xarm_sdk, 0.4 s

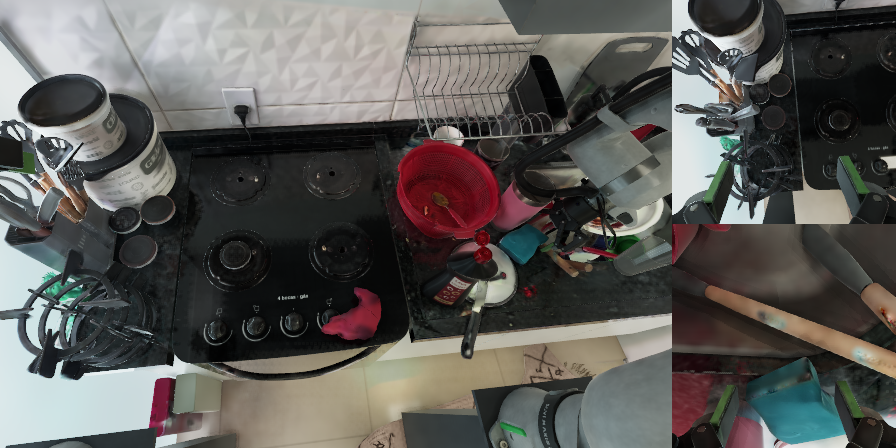R 416 -608 14, -5 34 -94, -99 -15 0, 85. L 352 333 469, 49 0 -87, -3 -100 -1, 91. Camera 75 -15 790, 47 -9 -88, -10 -99 5
right.set_servo_cartesian([415.9, -607.5, 14.1, 179.9, 20.1, -81.6])
right.set_gripper_position(800)
left.set_servo_cartesian([351.6, 332.6, 468.6, -179.0, -29.1, -2.3])
left.set_gripper_position(850)

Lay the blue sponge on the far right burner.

right.set_servo_cartesian([414.9, -607.4, 15.2, 179.9, 20.0, -81.7])
right.set_gripper_position(286)
